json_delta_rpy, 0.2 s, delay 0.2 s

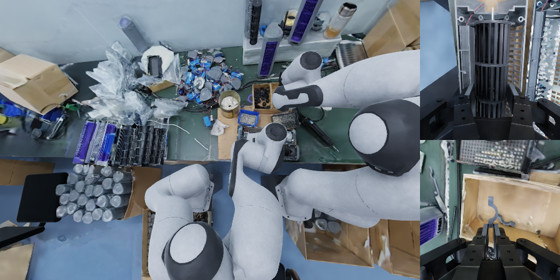R 528 -193 118, 26 5 -96, -95 -14 -27, 6. L 198 -92 78, -1 1 -100, 100 -7 -1, 39. Camera 47 31 939, 22 18 -96, 4 -98 -17

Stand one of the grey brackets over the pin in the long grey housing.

{"right": {"position": {"x": 0.0, "y": -0.4, "z": 0.0}, "grip": 0.00}, "left": {"position": {"x": 0.6, "y": -0.1, "z": -0.1}, "rotation": {"roll": 0.1, "pitch": -0.1, "yaw": 0.0}, "grip": 0.00}}
